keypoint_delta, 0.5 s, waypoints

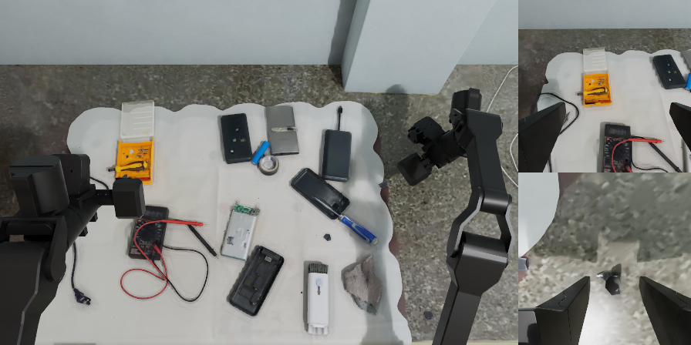R 393 888 471, -11 97 19, 85 -1 53, 41. L -277 630 305, -1 63 77, 100 1 0, 86. Camera 924, 0 89 45, 100 0 0

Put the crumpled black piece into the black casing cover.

R499525500497500496503499504 L500500500505500500496500500
